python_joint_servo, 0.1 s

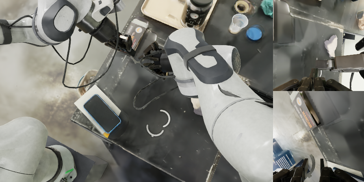R joints -5 17 32 -128 62 141 -1, 476 118 159, -6 70 -71, -45 -65 -61, 27. L joints -82 -46 91 -143 2 140 1, 474 166 190, 6 -70 -71, 6 -71 71, 3. Camera 159 -15 1009, 23 12 -97, 46 -89 0
right.servo_j([-0.094, 0.291, 0.564, -2.240, 1.088, 2.466, -0.019])
right.gripper.move(0.027)
left.servo_j([-1.424, -0.797, 1.583, -2.497, 0.030, 2.445, 0.026])
left.gripper.move(0.003)

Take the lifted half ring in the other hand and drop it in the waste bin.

right.servo_j([-0.105, 0.266, 0.559, -2.247, 1.079, 2.443, -0.011])
right.gripper.move(0.028)
left.servo_j([-1.426, -0.799, 1.590, -2.497, 0.031, 2.443, 0.029])
left.gripper.move(0.000)
